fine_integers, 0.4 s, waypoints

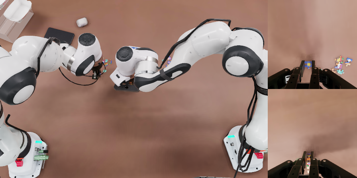R 313 11 19, -1 -7 -100, 11 99 -7, 14. L 375 185 27, 0 0 -100, 99 -11 0, 17. Camera -187 17 1302, 34 -1 -94, -3 -100 0
31316,1126,1867,-1744,-31288,1050,1382,37485,18515,2721,23366,20976,47,1719

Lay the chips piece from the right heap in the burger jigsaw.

31295,895,1880,-1736,-31289,1085,1360,37473,18492,2695,23380,20976,42,1682
